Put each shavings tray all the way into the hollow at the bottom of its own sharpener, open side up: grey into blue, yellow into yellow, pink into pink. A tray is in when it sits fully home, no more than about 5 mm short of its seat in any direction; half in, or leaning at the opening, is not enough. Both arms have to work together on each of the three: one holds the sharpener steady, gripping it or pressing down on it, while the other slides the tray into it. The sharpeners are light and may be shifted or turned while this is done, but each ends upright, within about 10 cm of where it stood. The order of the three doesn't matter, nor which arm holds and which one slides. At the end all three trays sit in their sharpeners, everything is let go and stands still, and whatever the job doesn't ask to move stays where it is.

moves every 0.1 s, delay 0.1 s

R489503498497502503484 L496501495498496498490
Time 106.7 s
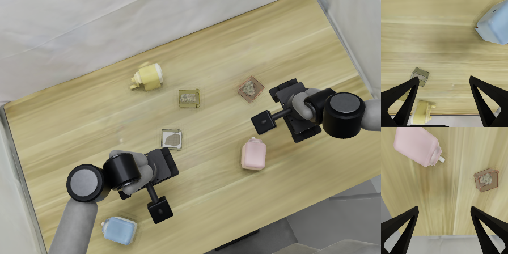C576 R562706308499600502459497591089e635621282 L478707272499600500410499457089e450648192

R480507499494505506484 L490502489496492496490
R470510497494506511492 L486504484494488495495e495464493
R469514496495508512500 L485506481492486496500e495460495
R475513495496507510500e492515508 L486504483492489498500
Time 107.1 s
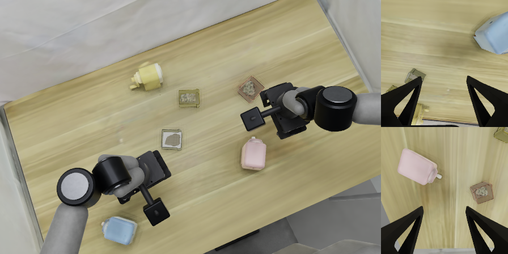C576 R552707307487599496464500593073e633626284 L476708268506600494415503447079e449641190

R474513495496507510500e491514507 L485501486494489498500
R470510499497507511500 L486503484493488496500
R471508500499506511500 L485504484493489497500
R473513495497506511500 L487505484494489496500
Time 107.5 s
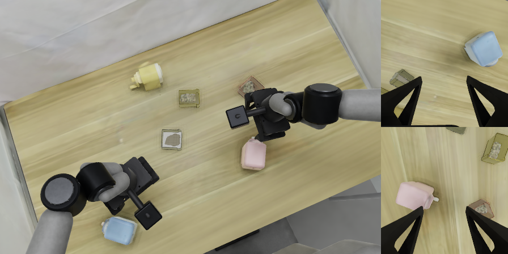C576 R540710305471596492473499596073e630634287 L470708262512598487424501435079e448630189

R470514495497507512500 L488505482494488494500
R473511497497506511500e492520502 L487504483494489495500
R473512495497506511500e492519501 L487504483494489495500
R471512499499508511500 L488504483494488494500
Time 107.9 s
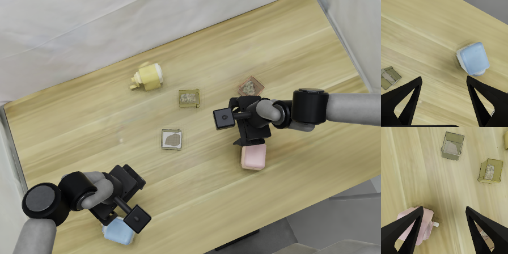C576 R528714302455589491480500598073e628644288 L466709257523596483435502424079e449623189

R473511497498507510500 L488504484495489495500
R473512495498506511500 L489504484495490494500
R469513498499507513500 L488504482495488493500
R473512497499507510500 L488504484495489495500
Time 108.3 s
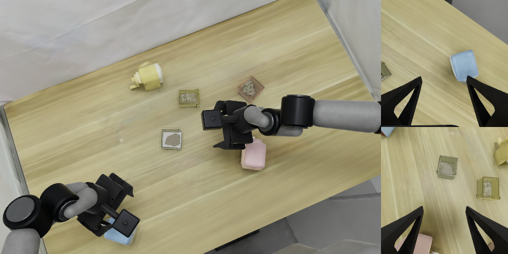C576 R516716301440580493488500599073e624654287 L462710251534592481449502414079e450619189

R476512496499507509500 L490503485496491495500
R477510499500506509500 L491503487497491494500
R480511499500505508500e491519494 L491505486497492495500
R485510501500505506500 L494504489498494496500
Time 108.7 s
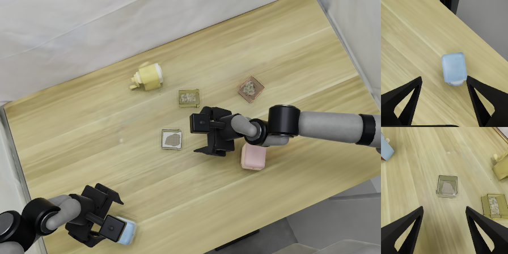C576 R504719299427568497497501600073e620665284 L458712245545588482462501408079e450617189

R492507501501503503500 L496502493499496497500
R494509499500503502500 L496503494498496498500
R496511502501503502500 L497505495498497498500
R496512501501502502500 L497506493498497499500
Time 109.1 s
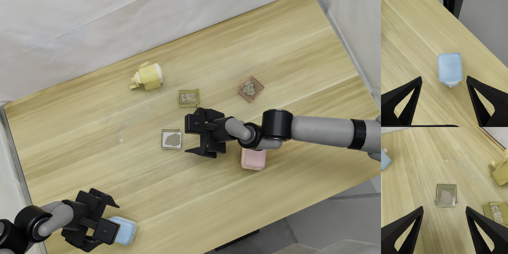C576 R500720299424565499499501600073e618668283 L456712244549586484467502406079e450617189

R498510502501502501500 L498505493499498499500
R498509502 L499504495
R498509502501502501500 L498504496499498499500
R498508502 L498504496
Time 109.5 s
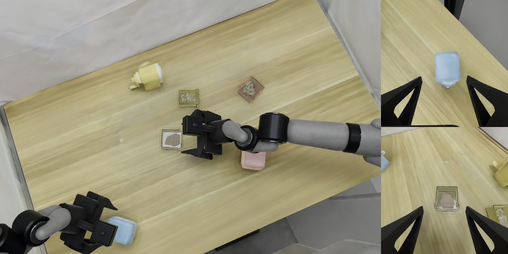C576 R498722298422562500500501600073e617671282 L455713242550585485469501405079e450618189

R499509501501502500500 L499504495499498498500
R500508502 L499504495
R502507502 L500503496
R503506502 L501502498
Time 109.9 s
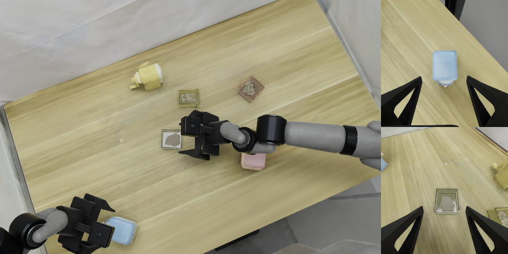C576 R496723298421561500501501600073e616672281 L454714241552584485471501404079e450618189

R503506502 L501502498
R503506502 L501501498
R503506502 L501501498
R503505502 L501501498
R503506502 L501501498
R502505501 L500501498
R502504501 L501501498
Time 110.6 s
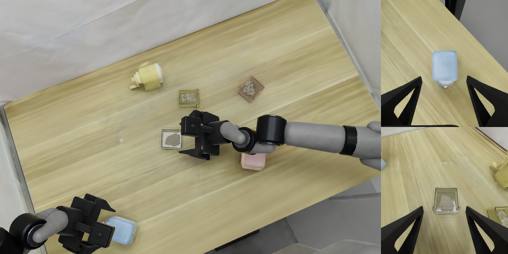C576 R496724299421561501502501600073e616672281 L454714242552584486471501404079e450619189

R502503500 L500501498
R502503500 L500501498
R502503500 L500501498
R502503501 L500501498
R502503500 L500502498
R502503500
R502503500
R502503501
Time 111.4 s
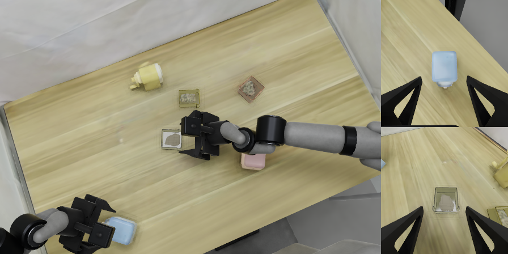C576 R497724299421561501502500600073e616673281 L455715241552584485471501404079e450619188

R502503501
R502502500
R502502500
R501502500
R501502500
R502502500
R502502501
R501502500
R500508501 L504508499
R500514502500501500500 L506515499
R500515501 L508518499
R499509499 L506511501
R498506500 L504508502
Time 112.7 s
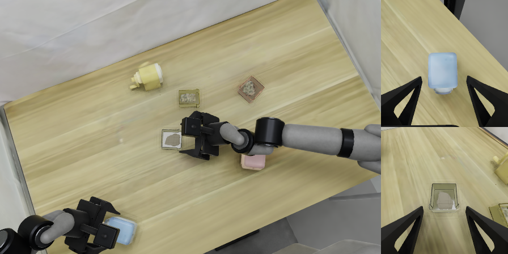C576 R497728300421561503504500600073e615674280 L456720240553584484471500404079e449622188

R497506500 L503508502
R498507499 L503508502
R499506498 L503507503
R498505498 L502505503
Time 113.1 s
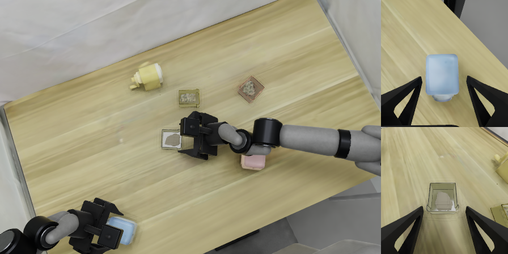C576 R496730300421561503504500600073e614675280 L458723239553583484471500404079e449625188

R499506498 L502505503
R499506498 L501505503
R499505498 L502505503
R499504498 L500504502
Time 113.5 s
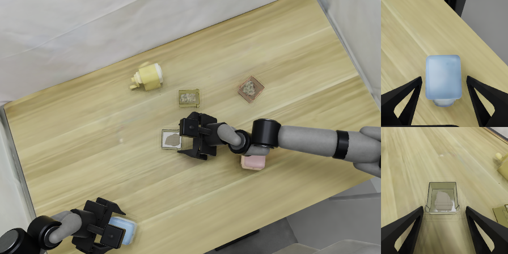C576 R495732300421561503504500600073e613676279 L459725240553583484471500404079e449627188

R499503498 L499503502
R500502498 L499501503
R500502498 L498500503
R500502498 L498500503
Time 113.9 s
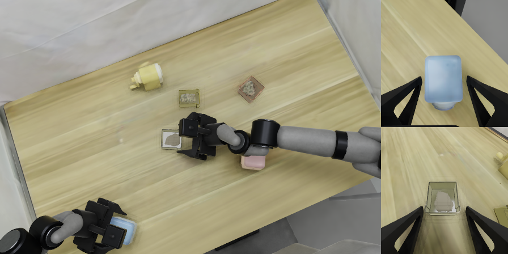C576 R495732300421561503504500600073e613676279 L459725239553583484471501404079e449628187

R500501498 L499500502
R500502498 L499500502
R500502499 L499500502
R500502498 L499500502
R500501498 L499500502
hold
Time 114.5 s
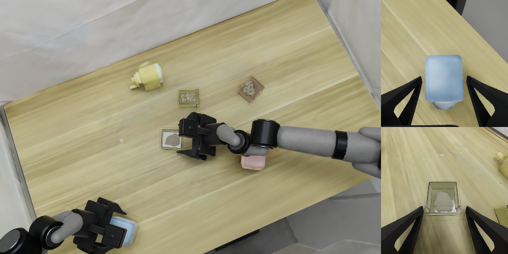C576 R495732300421561503504500600073e613676279 L459726240553583485471501404079e449628187

hold
R500501498
hold
hold
hold
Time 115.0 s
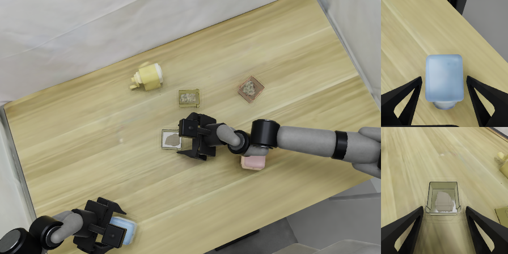C576 R495732300421561503504500600073e613676279 L459726240553583485471501404079e449628187

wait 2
R500501500500500500494 L500500500500500500494
R500501500500500500494 L500500500500500500494
R501501501500500500489 L500500500500500500489
R501500501500500500489 L500500500500500500489
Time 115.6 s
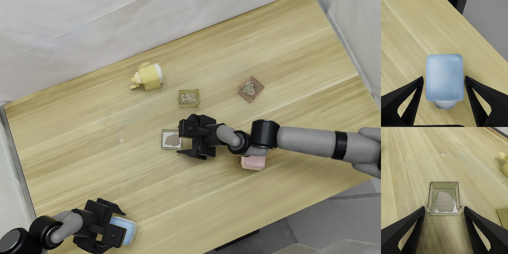C576 R495732300421561503503500600065e613676279 L459726240553584485472501404071e449628187

R501500501500500500489 L500500500500500500489
R501500501500500500489 L500500500500500500489
R501500501500501500489 L500500500500500500489
R501500501500501500489 L500500500500500500489
